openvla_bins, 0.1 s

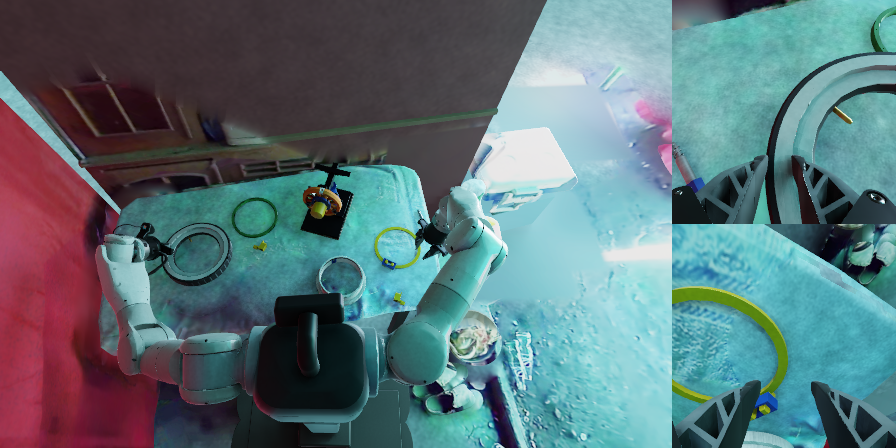R 286 97 1382, -30 61 73, 48 76 -44, 42. L -587 78 1382, 13 -3 99, 98 15 -13, 19. Camera 1320, 0 -50 -86

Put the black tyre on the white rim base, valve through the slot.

128 128 128 128 128 128 126 133 128 127 127 128 129 19
